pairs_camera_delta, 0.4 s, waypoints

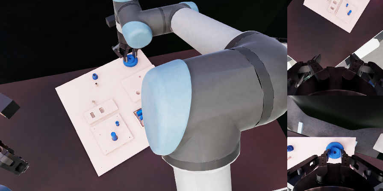R -55 -159 895, 0 49 87, 85 -46 26, 31. L -281 125 460, 0 51 86, 87 42 -25, 85. Camera 753, 0 -48 -88

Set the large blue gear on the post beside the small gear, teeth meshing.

R: position x=-1 y=-4 z=-4 rotation rx=+0.4 ry=-0.2 rz=+0.1 grip=-31 | L: position x=+0 y=+0 z=+0
